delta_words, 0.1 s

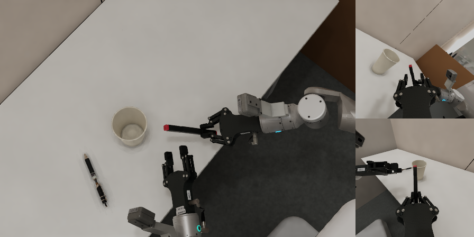R 69 1284 347, -93 36 -8, -8 1 100, 15. L 1 1228 278, -14 1 99, 64 -76 9, 45. Camera 1379, 0 96 28, 100 0 0

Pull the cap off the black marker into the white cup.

R left 6 up 7 near 17 ccw 3 tipleft 6 close 15 L right 0 close 1
